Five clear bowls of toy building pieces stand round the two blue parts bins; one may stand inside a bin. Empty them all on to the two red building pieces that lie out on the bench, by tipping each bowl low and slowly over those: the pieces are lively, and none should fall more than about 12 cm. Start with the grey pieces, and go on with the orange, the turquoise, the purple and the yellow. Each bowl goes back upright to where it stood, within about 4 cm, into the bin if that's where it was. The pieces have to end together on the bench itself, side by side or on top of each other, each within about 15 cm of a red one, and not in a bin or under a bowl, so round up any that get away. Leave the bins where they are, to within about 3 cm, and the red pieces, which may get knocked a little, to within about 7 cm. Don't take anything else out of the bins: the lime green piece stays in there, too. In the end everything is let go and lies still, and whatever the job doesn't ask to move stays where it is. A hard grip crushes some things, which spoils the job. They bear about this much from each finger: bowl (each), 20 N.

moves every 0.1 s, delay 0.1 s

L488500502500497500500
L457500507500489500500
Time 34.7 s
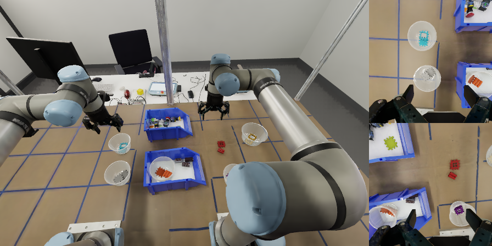C547 R534646387501599489600499498090 L411641362500600505599500513090

L416501509500478500500
L376501506500467500500
L392501503500472500500
L377501493500468500500
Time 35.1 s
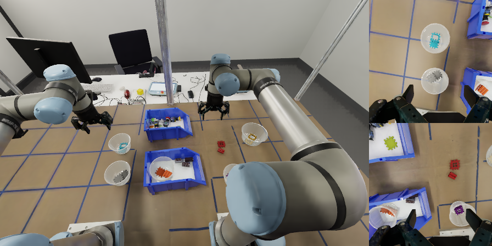C547 R534646387501599489600499498090 L394641364499600505596500528090

L380500485500468500500
L395500482500472500500
L424500484500479500500
L453500488500487500500
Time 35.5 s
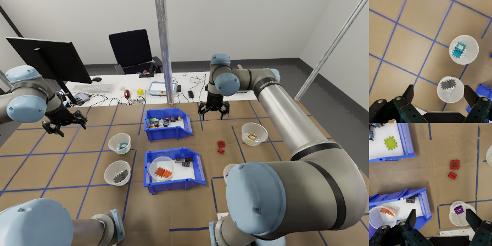C547 R534646387501599489600499498090 L366642362498600504586500551090

L475499493500493500500
L488499496500497500500
L495499498
L498499499
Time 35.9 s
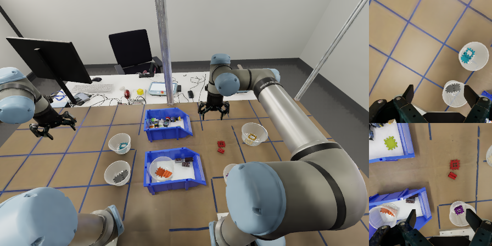C547 R534646387501599489600499498090 L358642359498600504581500558090

hold
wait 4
R488505504500497501500
R455517512501490504500
R403537520501479508500
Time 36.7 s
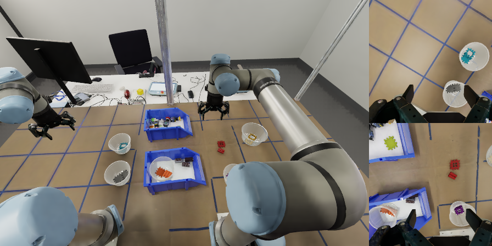C547 R534647387501599489600499498090 L357642359498600504581500558090

R343559520501467513500
R360552515501471511500
R392540508501478509500
R362554492500472511500
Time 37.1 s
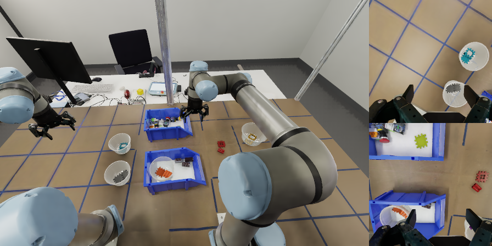C547 R506657392495599489598507519090 L357642359498600504581500558090

R393542490500479508500
R342565469499469512500
R374552471499475509500
R404540475500481507500
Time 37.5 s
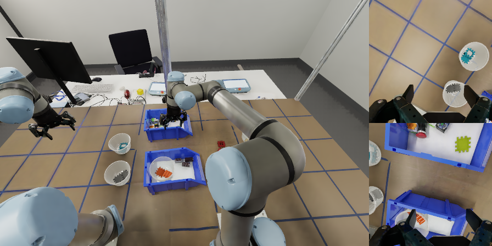C547 R476669390490599488591514538090 L357642359498600504581500558090

R376554452499475510500
R404542460499481508500
R372559434498474510500
R401547445498479508500
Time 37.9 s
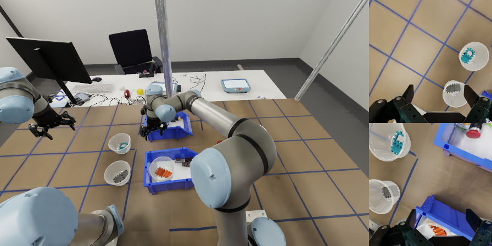C547 R449681380485598485581521555090 L357642359498600504581500558090

R394553431498477509500
R423539447499483506500
R435534451499485506500
R457522466499490504500
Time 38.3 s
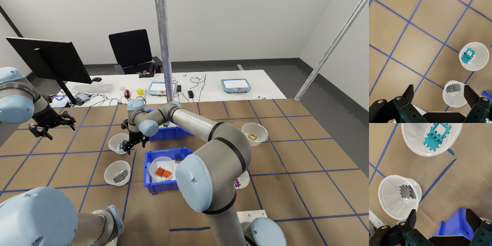C547 R425693366482596480569527568090 L357642359498600504581500558090

R473514478499494502500
R485507488499497501500
R492503494
R496501497
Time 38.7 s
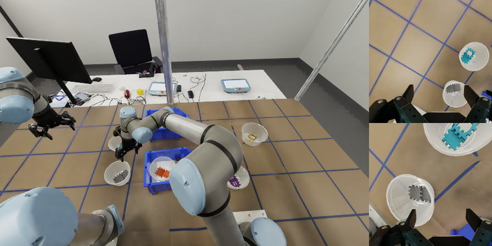C547 R418697359481596478564529572090 L357642359498600504581500558090

R497500499
hold
hold
hold
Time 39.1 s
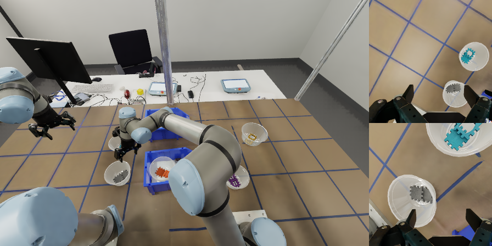C547 R417698359481596478563529572090 L357642359498600504581500558090

hold
hold
R499506498501500500460
R498511495501500500460
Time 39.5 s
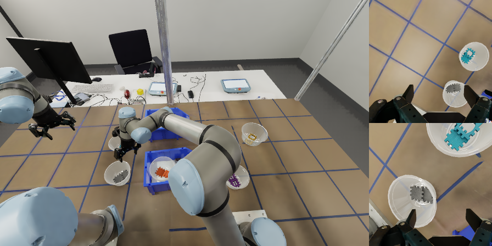C547 R417697359481596478563529572090 L357642359498600504581500558090

R496516493501500500460
R496520491
R496517493500500500461
R496519494500500500477
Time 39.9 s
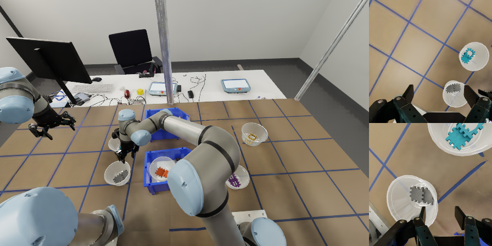C547 R416700358481596478563529572054 L357642359498600504581500558090

R497520494500500500484
R497521494500500500484
R497521494
R497521495
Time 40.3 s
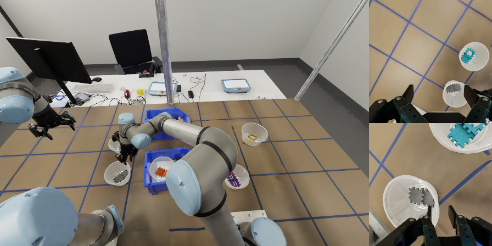C547 R415705356481596478563529572035 L357642359498600504581500558090

R497517496
R497516496
R498515496
R498514496
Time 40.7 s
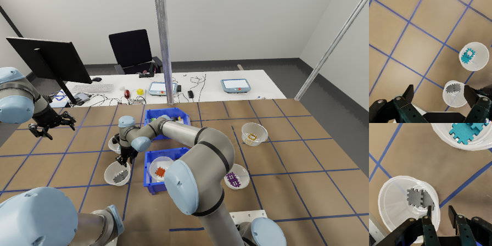C547 R414709355481596478563529572035 L357642359498600504581500558090

R498514496
R498513496
R498512497
R499511497
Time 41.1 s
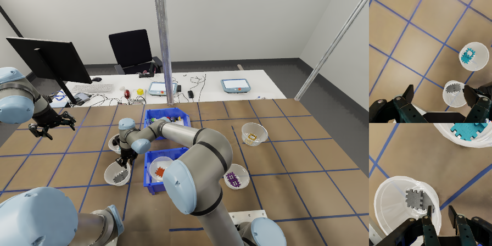C547 R413712355481596478563529572035 L357642359498600504581500558090

R499510497
R499509498
R499508498
R499507498
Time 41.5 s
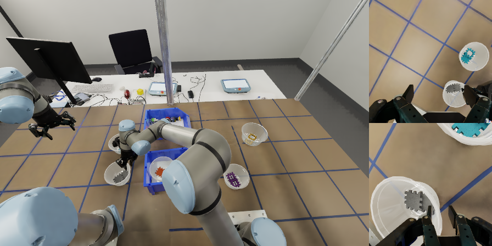C547 R413714354481596478563529572035 L357642359498600504581500558090

R499507498
R500506498
R500505498
R500505498500500500478
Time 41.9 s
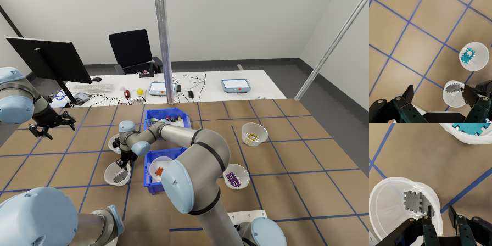C547 R412715354481596478563529572035 L357642359498600504581500558090

R500505498500500500478
R500505498500500500478
R500505498
R500505498500500500494
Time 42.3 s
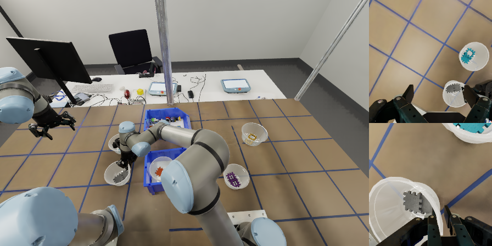C547 R412716354481596478563529572015 L357642359498600504581500558090

R500505498
R500505499
R500505499
R500505499
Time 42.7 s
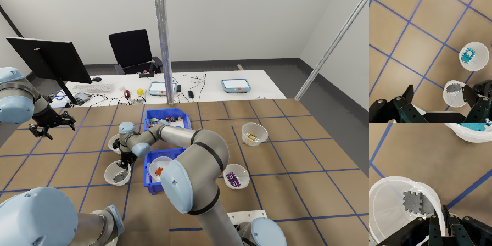C547 R412717353481596478563529572012 L357642359498600504581500558090

R500504499
R500503499
R500503499
R500502499
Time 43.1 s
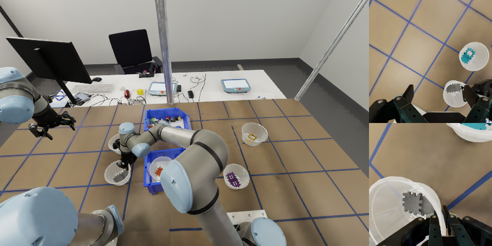C547 R412718353481596478563529572012 L357642359498600504581500558090

R500502499
hold
hold
hold
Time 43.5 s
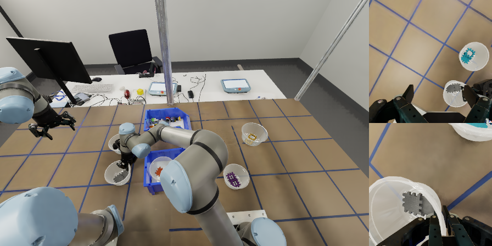C547 R412719353481596478563529572012 L357642359498600504581500558090

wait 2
R500500500500500500495
R500500500500500500495
R500501500500500500495
R500502499
R500499499
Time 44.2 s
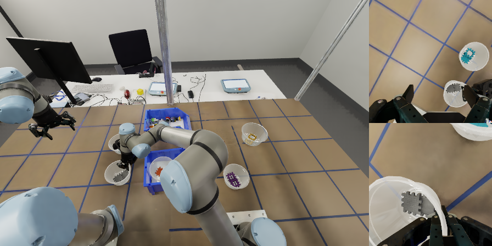C547 R412719353481596478563529572007 L357642359498600504581500558090

R500495500
R500488500
R500483500
R499477501
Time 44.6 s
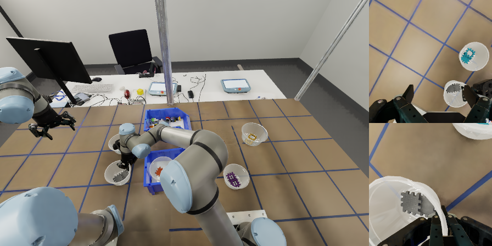C547 R412719353481596478563529572007 L357642359498600504581500558090

R499473501
R499472501
R499471501
R499472501
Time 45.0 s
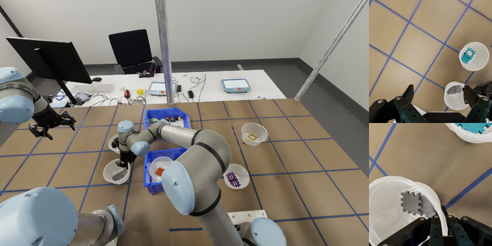C547 R412713353481596478563529572007 L357642359498600504581500558090

R499472501
R499472501
R499472501
R499472501
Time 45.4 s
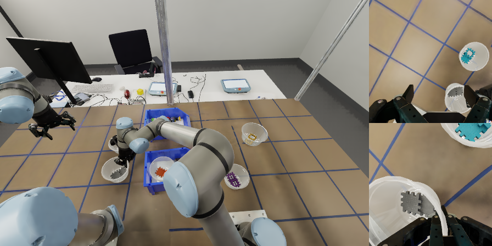C547 R412708353481596478563529572007 L357642359498600504581500558090

R499471501
R499471500
R499472500
R499472500
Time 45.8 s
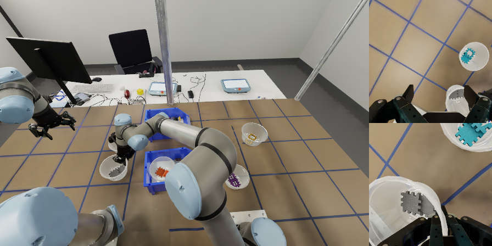C547 R412702353481596478563529572007 L357642359498600504581500558090

R499472501
R499472501
R500472501
R500471501
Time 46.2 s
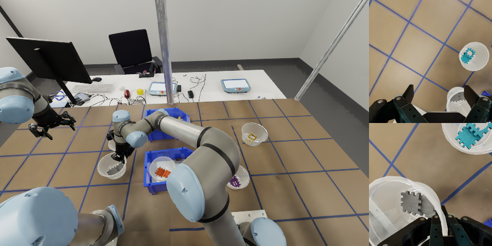C547 R412696353481596478563529572007 L357642359498600504581500558090

R500471500
R500472501
R499472501
R499472501
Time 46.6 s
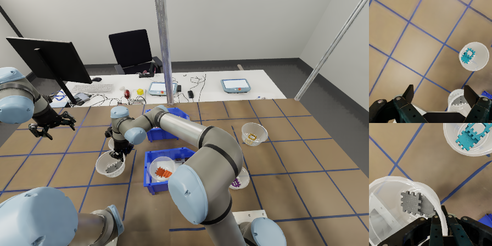C547 R412690353481596478563529572007 L357642359498600504581500558090

R499472501
R499471500
R500471500
R500471500
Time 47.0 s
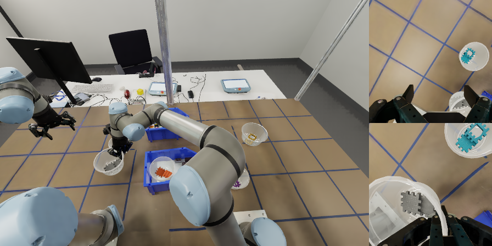C547 R412684353481596478563529572007 L357642359498600504581500558090

R500472500
R499478500
R499484500
R499489500
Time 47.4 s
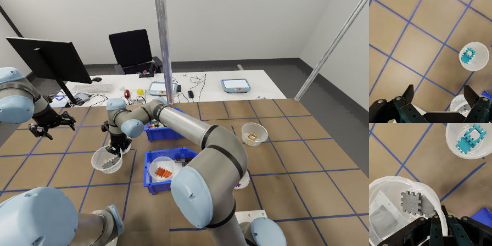C547 R412679353481596478563529572007 L357642359498600504581500558090

R500493500
R500494500
R500496500
R500497501
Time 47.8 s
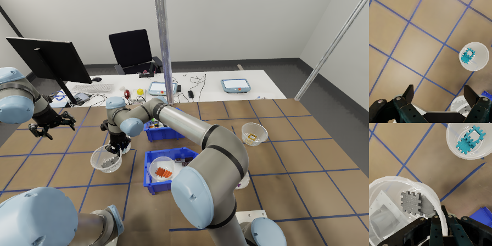C547 R412677353481596478563529572007 L357642359498600504581500558090

hold
hold
hold
hold
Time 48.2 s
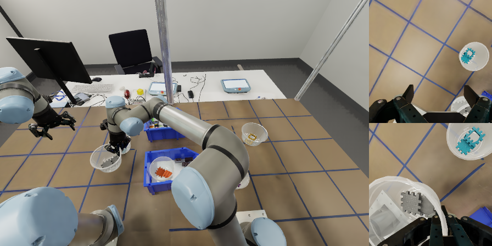C547 R412676353481596478563529572007 L357642359498600504581500558090

hold
R504501503500501499500
R516500513499506498500
R534498527499514496500
R558496542498524494500
R584494556498534491500
R609492566497544489500
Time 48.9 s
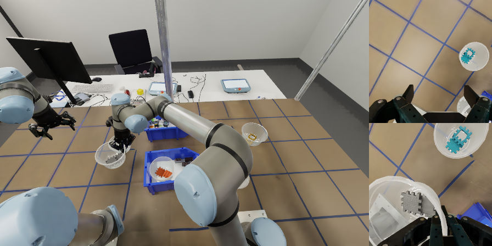C547 R419675359481596480571528565007 L357642359498600504581500558090

R591494553498537491500
R608494554497543489500
R625494553497549488500
R603496541497540490500
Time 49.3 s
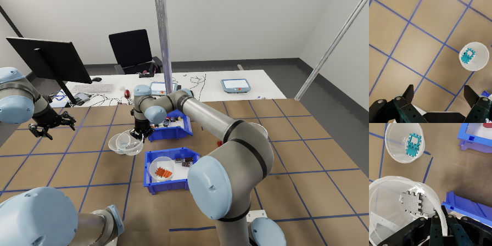C547 R443673373483597484590522537007 L357642359498600504581500558090

R624496539497548489500
R641497533496555487500
R615498523497545490500
R632499517496552488500
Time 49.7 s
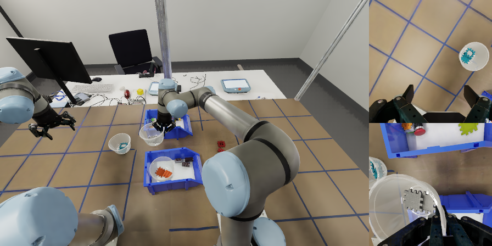C547 R472672384486598488599513498007 L357642359498600504581500558090

R642501507496557487500
R614502502497546490500
R625503493496552489500
R629505482496556488500
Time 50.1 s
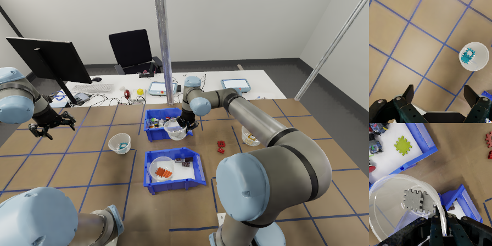C547 R503672388491599490590504456007 L357642359498600504581500558090

R602505483497545491500
R607507474496549490500
R605508467496550490500
R605510460496552489500
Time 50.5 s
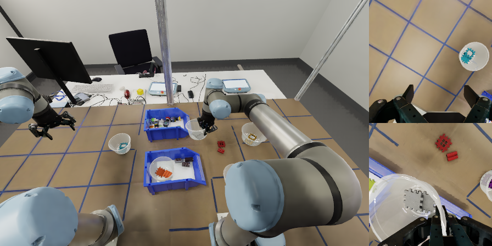C547 R530672384495599490564495424007 L357642359498600504581500558090

R600511455496551489500
R587511455496546490500
R569510460497538492500
R549508469498528494500
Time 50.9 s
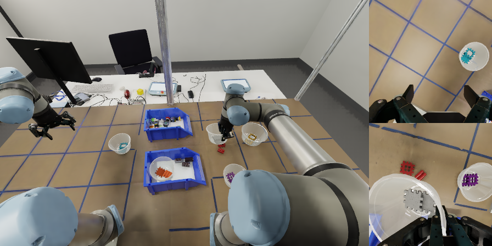C547 R554675375499599488527489404007 L357642359498600504581500558090

R531506479498518496500
R517504487499511498500
R509503493499506499500
R504502496500503499500
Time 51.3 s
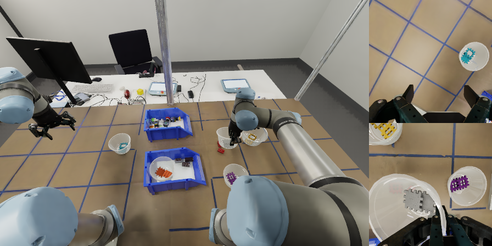C547 R564676370501599487509487401007 L357642359498600504581500558090

R502502497
R501502498
hold
hold
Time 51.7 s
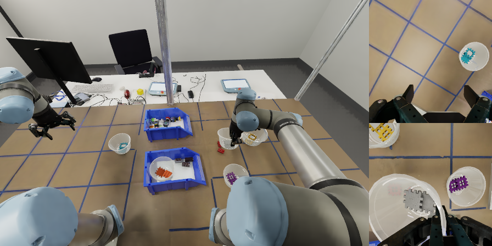C547 R564676369501599487506487401007 L357642359498600504581500558090

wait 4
R500499499495500500500
R500499497490500500500
R500500498483500500500
R500501499477500499500
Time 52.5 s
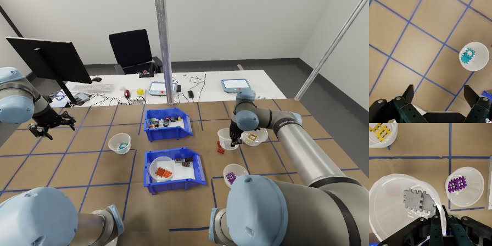C547 R565676368501599484506484402007 L357642359498600504581500558090

R500503501472500499500
R500504503469500498500
R499506505467500498500
R499508507467500498500
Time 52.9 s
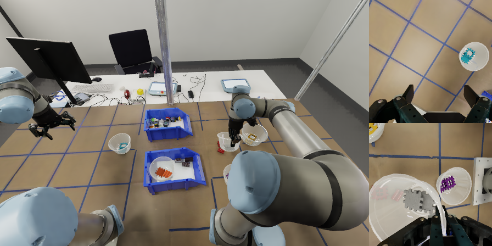C547 R565677368502593463506463407007 L357642359498600504581500558090

R499511508466500498500
R499513510466500498500
R499515510467499498500
R499517511468499498500
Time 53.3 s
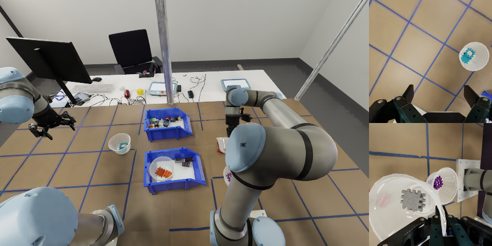C547 R564680370504579438505438421007 L357642359498600504581500558090

R499514509474499499500
R499515510476500499500
R500516510477500499500
R500515510479500499500
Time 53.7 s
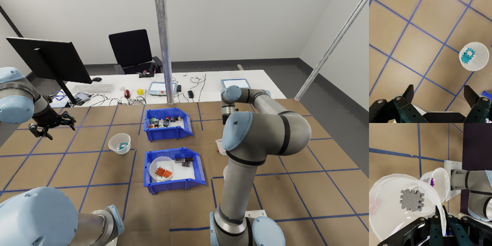C547 R564683372505562422504422438007 L357642359498600504581500558090

R500513511478500498500
R499511512476500498500
R499505512476500498500
R499500512476500499500
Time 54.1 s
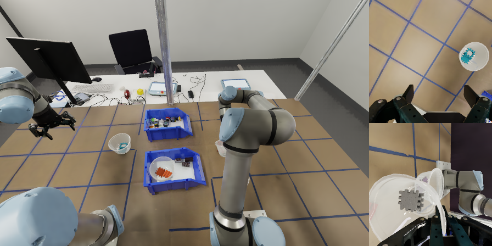C547 R564686375506546412503411454007 L357642359498600504581500558090

R499497512477500499500
R499494511479500499500
R499494511480500499500
R499494511481500499500
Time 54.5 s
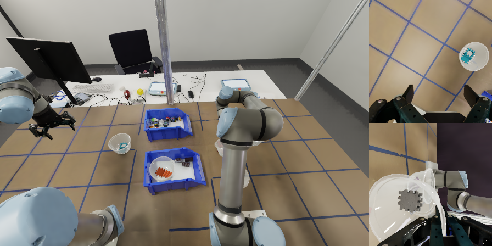C547 R564686378506529404502404472007 L357642359498600504581500558090

R499495510482500499500
R499496510482500499500
R499496510482500499500
R499497511482500499500
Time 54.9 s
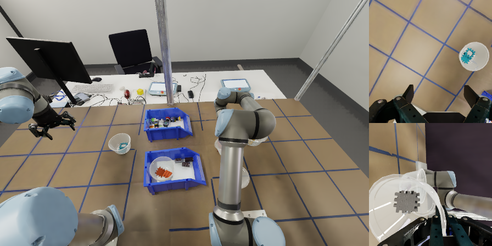C547 R564685380506514401501401487007 L357642359498600504581500558090

R499498511483500499500
R499498511483500499500
R499496511482500499500
R499493512481500499500
